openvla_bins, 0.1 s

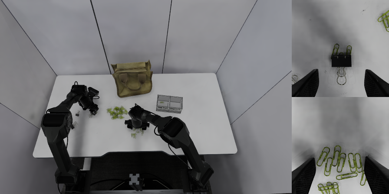R -51 192 1070, 0 51 86, 99 12 -7, 63. L -343 77 1081, 0 52 86, 87 42 -25, 57. Camera 1030, 0 -51 -86

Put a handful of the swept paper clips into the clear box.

128 128 128 128 128 128 149 128 128 128 128 128 128 146
